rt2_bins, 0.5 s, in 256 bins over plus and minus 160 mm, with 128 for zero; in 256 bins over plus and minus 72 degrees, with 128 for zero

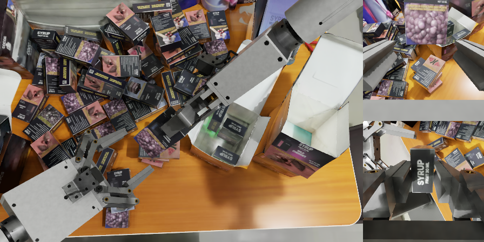R 482 -88 278, -28 62 -73, 64 -44 -62, 25. L 442 -14 224, 56 -63 -54, -81 -57 -17, 67. Camera 353 -82 728, 28 -3 -96, -2 -100 2

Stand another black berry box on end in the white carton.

0 132 121 137 128 128 128 194 123 135 135 128 128 128 21
